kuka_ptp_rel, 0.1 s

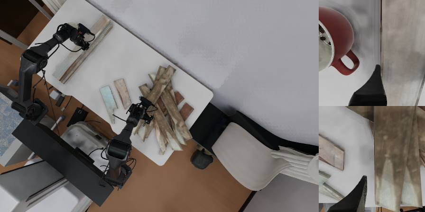R joints 16 120 -65 -2 39 17, 340 -205 119, 0 -2 -100, 5 -100 2, 99. L joints 9 144 -108 2 56 7, 473 371 84, 0 1 -100, -3 -100 -1, 65. Camera 356 -325 1443, 7 5 -100, 59 -81 0

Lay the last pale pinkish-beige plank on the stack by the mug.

R: GRIP(99.8)
L: GRIP(25.0)
